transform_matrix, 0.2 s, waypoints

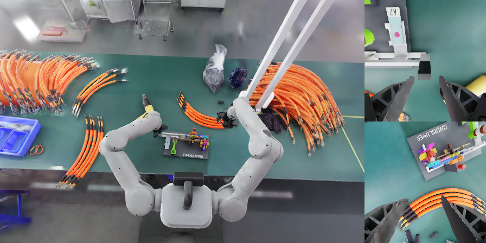R 503 -231 267, 8 20 -98, 47 86 21, 58. L 518 201 133, 26 -2 -97, 7 100 0, 46. Camera -104 26 1395, 48 0 -88, 3 -100 1
right matrix: -0.881 0.467 0.077 0.503 0.473 0.859 0.198 -0.231 0.026 0.211 -0.977 0.267; gripper: 0.058
left matrix: -0.963 0.068 0.260 0.518 0.065 0.998 -0.022 0.201 -0.261 -0.004 -0.965 0.133; gripper: 0.046

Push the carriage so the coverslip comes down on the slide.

right matrix: -0.881 0.467 0.077 0.503 0.472 0.859 0.197 -0.231 0.026 0.210 -0.977 0.268
left matrix: -0.965 0.070 0.252 0.521 0.067 0.998 -0.020 0.200 -0.252 -0.003 -0.968 0.118; gripper: 0.035
